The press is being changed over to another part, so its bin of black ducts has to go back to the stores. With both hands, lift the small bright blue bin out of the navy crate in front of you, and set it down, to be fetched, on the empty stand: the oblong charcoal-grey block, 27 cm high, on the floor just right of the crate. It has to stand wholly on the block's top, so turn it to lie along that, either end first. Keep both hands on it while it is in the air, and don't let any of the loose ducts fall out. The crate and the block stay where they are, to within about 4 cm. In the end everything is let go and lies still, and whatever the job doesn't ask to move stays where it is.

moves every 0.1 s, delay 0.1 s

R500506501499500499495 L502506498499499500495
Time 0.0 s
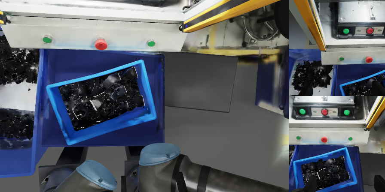C604 R516578204502587548600497500087 L445577233502587549600500497088

R501511502498500499495 L503512495498499501495
R503528505495499498491 L508529488496497501491
R504540508493498497495 L512541483494496502500
R507556514491497496492 L515556477492494502492
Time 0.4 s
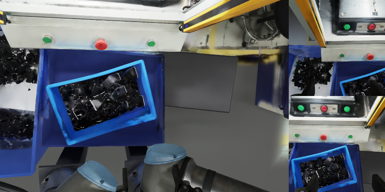C604 R517584205503589545600496501081 L447584231500589546600501499080

R508562517489496496495 L515562475490493502500
R511568520488496497491 L515567473490493502492
R510569521487496498495 L515568474490493502495
R511570522487496499491 L514568474490493501491
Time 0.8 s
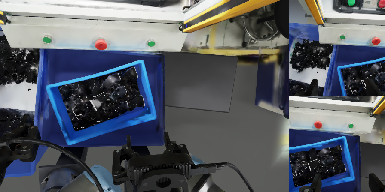C604 R520610213505595531599492507070 L453610220493594533600504508070

R511569522487496499495 L513568474490493501495
R512569522487496499491 L511568474490493500491
R512569522487495499495 L510569474490494500500
R513570522487495500492 L508570474489493498492
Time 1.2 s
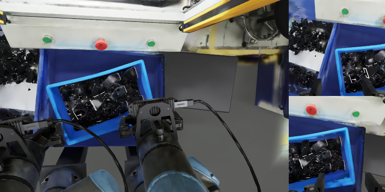C604 R524635221505599515599493514061 L457635211490598519598506517061

R513570521488495500495 L507570474489494498495
R514570520488496500500 L503570474489493496495
R514570519488495500500 L502569474490494496500
R515564517489496501500 L497564475491494494500
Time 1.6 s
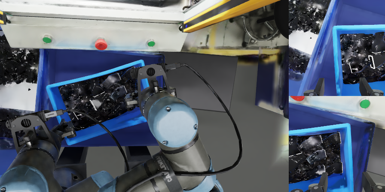C604 R529661229504600500598496521056 L459661201493600505597505524056

R514558516490496502500 L496557476491495493500
R511541511494498502500 L494540483494496494500
R507528507496498501500 L496527489496498496500
R503512503 L498511496
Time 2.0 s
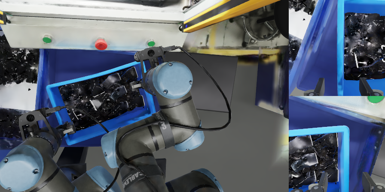C604 R533677233502600491597500524056 L457677195500600497596501528056

R501506501 L500505498
hold
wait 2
R500504500 L501504500
R500507500 L501508500
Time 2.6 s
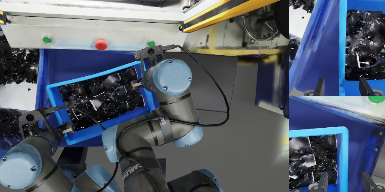C604 R534679233502599490597500525056 L457679194501600496596500529056

R501518499 L502518499
R502525498 L502525499
R502531497499500500490 L503530499499500499490
R502530497500500500490 L502529499499500499490
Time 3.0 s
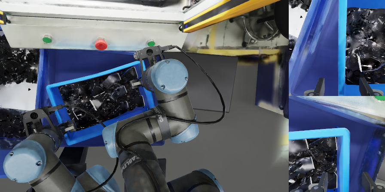C604 R534687233502599490597500525056 L457687194501600496596500529055

R501523497500500500471 L501522499500500500472
R501515498500500500480 L501515499500500500481
R500506499499500500481 L500506500500500500483
R500503499500500500495 L500503499
